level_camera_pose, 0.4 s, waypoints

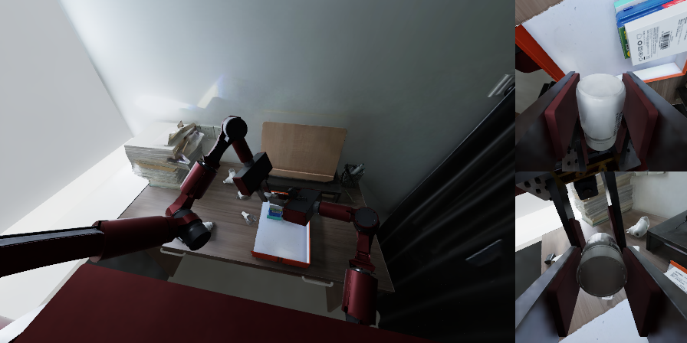R 64 507 414, -82 31 49, 57 25 78, 28. L 32 515 433, 41 88 -23, 51 -1 86, 29. Base. Head 10 42. Camera 704, 0 67 74, 100 0 0
R516627353418531549557525578028 L508629358541588477551499586029 B500500500 E500500

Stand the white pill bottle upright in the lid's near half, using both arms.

R516626354425549545561523576022 L508630358553579469551500586023 B500500499
